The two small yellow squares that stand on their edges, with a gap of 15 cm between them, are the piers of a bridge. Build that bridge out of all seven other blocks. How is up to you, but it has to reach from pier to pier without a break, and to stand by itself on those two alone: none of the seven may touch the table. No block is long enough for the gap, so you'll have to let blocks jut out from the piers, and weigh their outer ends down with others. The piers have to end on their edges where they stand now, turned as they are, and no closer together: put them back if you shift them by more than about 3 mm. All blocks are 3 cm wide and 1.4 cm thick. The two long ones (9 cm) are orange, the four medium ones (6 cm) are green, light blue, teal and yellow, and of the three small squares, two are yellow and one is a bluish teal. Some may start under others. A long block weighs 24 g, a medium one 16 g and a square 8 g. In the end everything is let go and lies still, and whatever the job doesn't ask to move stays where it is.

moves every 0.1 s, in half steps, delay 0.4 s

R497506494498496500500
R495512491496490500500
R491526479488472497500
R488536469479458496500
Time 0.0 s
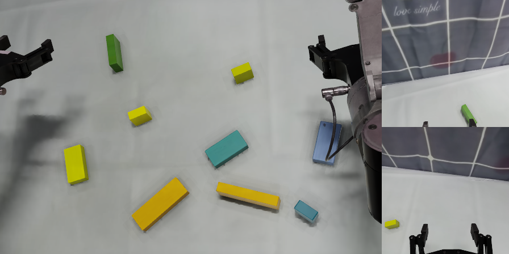C565 R516641328497559581600498505071e529631202 L401639340519556581597500477071e368633218

R496540466477450491500
R496536470477446489500e639396534
R499536472478444486500e627382550
R503534473478444482500
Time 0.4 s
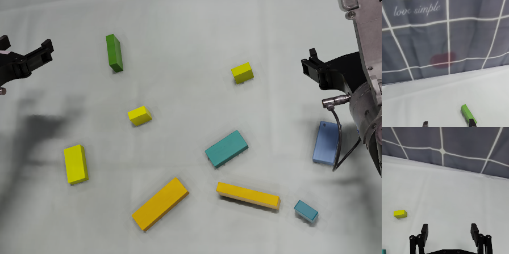C565 R512646324482565574597500524071e539625203 L401639340519556581597500477071e368633218

R499534474480444480500
R497530478484442480500
R497532476486442480500
R495530476487444479500
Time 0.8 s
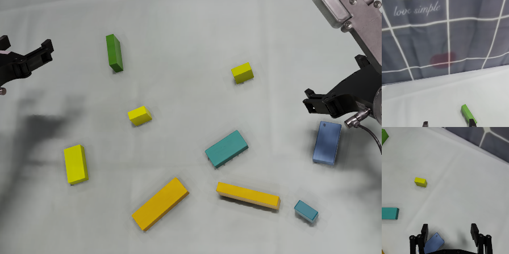C565 R509654316460579546576501565071e562606212 L401639340519556581597500477071e368633218

R491530477490452481500
R489528477494460485500
R490520483497474490500
R493512491498488496500
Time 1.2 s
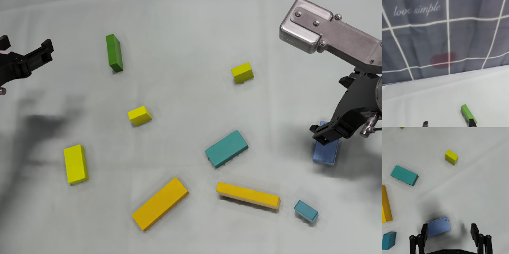C565 R507661310458589520544500590071e567596223 L401639340519556581597500477071e368633218

R498506496
hold
hold
hold
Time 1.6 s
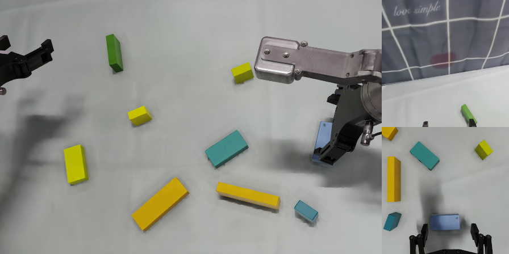C565 R506664307461591512529500596071e567595228 L401639340519556581597500477071e368633218

R500512498
R499522494
R497532492
R499536492
R499536494
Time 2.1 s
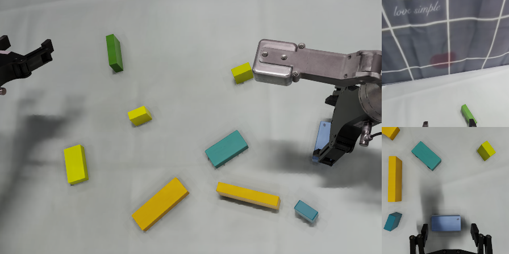C565 R506665307461591512529500596071e566596228 L401639340519556581597500477071e368633218

R500534496
R498528498
R500522498
R500514500
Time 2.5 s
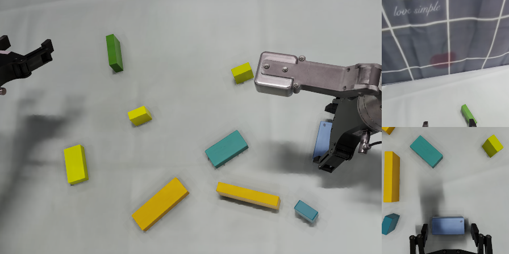C565 R505671305461591512529500596071e566597227 L401639340519556581597500477071e368633218

R500510500
R500504500502498498476
R500502500500498498476
R498500500500500500484
